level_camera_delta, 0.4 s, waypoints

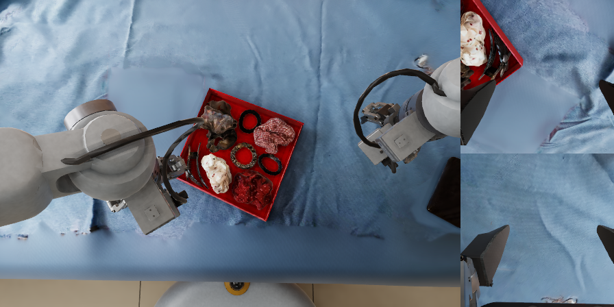R 280 724 169, 0 100 7, -61 -5 79, 81. L -159 676 63, -8 100 -4, -85 -9 -52, 97. Camera 856, -2 98 19, 100 2 0

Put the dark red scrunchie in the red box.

R500500500500500500501 L481490497500500500501
